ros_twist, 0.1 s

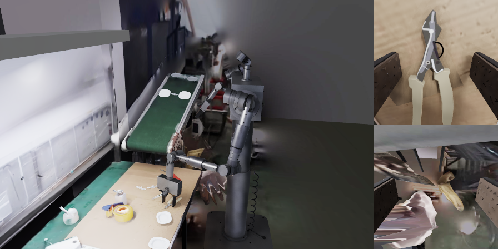R 295 -454 324, 55 -3 -83, -3 -100 2, 78. L 389 350 20, 4 7 -100, 90 -43 1, 67. Camera 88 1769 1053, 13 -93 -34, -99 -13 0

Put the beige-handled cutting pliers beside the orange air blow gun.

right_twist: {linear: {x: 0.000, y: 0.000, z: 0.000}, angular: {x: 0.00, y: 0.00, z: 0.00}}
right_gripper: {position: 0.078}
left_twist: {linear: {x: -0.016, y: -0.036, z: -0.001}, angular: {x: 0.00, y: 0.00, z: 0.00}}
left_gripper: {position: 0.068}
